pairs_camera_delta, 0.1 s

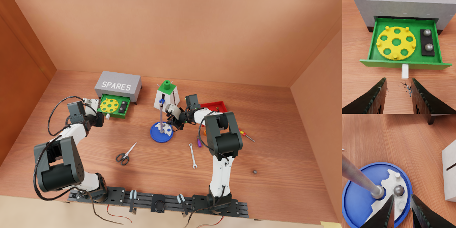R -12 39 1001, -74 17 65, 29 -79 55, 21. L -363 6 951, 8 -25 97, 99 12 -5, 30. Camera 920, 2 -55 -83

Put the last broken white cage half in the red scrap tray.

R: position x=+0 y=+1 z=+0 rotation rx=+0.1 ry=-0.1 rz=-0.3 grip=+1 | L: position x=+0 y=+0 z=+0 grip=-1
